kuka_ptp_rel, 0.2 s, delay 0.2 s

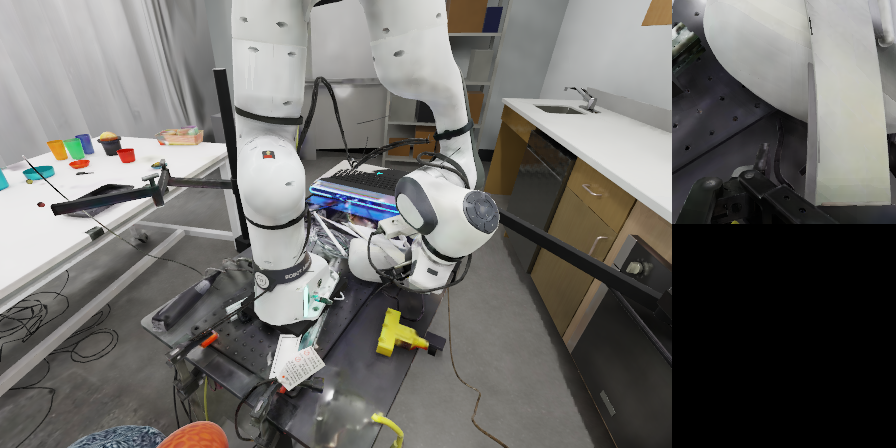R joints 136 7 -16 -160 54 138 11, 213 -201 68, 34 44 -83, 85 -53 7, 86. Camera -395 -387 588, 73 45 -51, 53 -85 0

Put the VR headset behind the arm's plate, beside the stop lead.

PTP_REL {A1 -0.21, A2 -0.02, A3 0.05, A4 0.01, A5 -0.09, A6 -0.12, A7 -0.08}
GRIP(26.6)
